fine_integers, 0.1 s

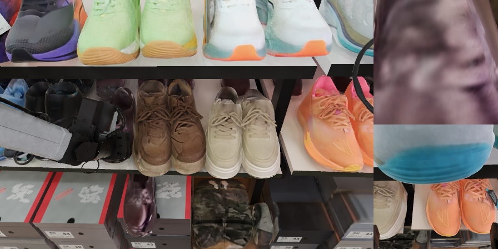R 274 -352 301, 83 1 -56, 0 -100 -1, 98. L 405 206 23, 70 1 -71, 1 -100 0, 63. Camera -75 -16 546, 73 4 -68, 3 -100 -2
27386,-35154,30067,-27607,137,-14748,9820,40456,20582,2272,-29042,-135,-11876,6342

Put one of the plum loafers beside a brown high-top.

27378,-35149,30069,-27606,137,-14745,9820,40444,20464,2460,-28953,-81,-11975,2321
